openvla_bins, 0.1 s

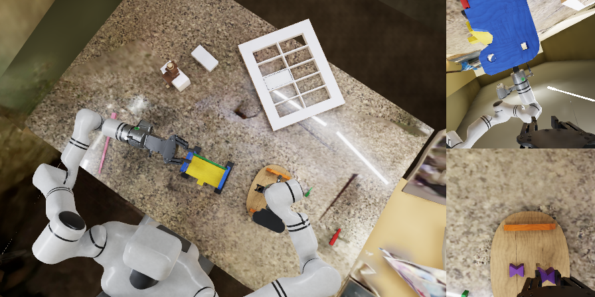R 150 155 1101, -2 12 99, -92 -40 3, 25. L -103 20 913, 93 33 -17, 29 -93 -22, 30. Camera 1163, 1 -11 -99

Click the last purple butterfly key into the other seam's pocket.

128 128 130 128 128 128 0 128 128 128 128 128 128 127
